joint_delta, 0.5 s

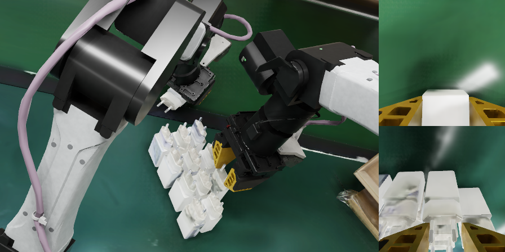R joints 29 89 62 -63 -12 93, 211 -49 89, -11 19 -98, -90 -44 1, 27. L joints -23 116 72 -18 7 9, 423 10 20, 39 -29 -88, -56 -83 3, 34. Camera -173 159 704, 58 -18 -79, 6 -96 27

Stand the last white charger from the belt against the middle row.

R441421592450473474529 L541505647375539436466
